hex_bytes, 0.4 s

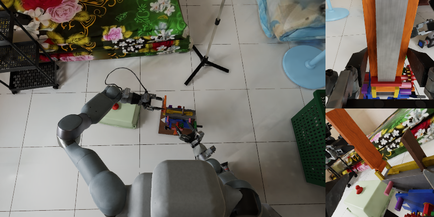R 112 1225 325, -52 7 85, 73 55 40, 100. L 9 1176 423, 96 27 -11, -11 0 -99, 50. Camera 1515, 0 95 32, 100 0 0

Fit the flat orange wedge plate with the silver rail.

80080080080080080000179D8008077F981F7F1A3F
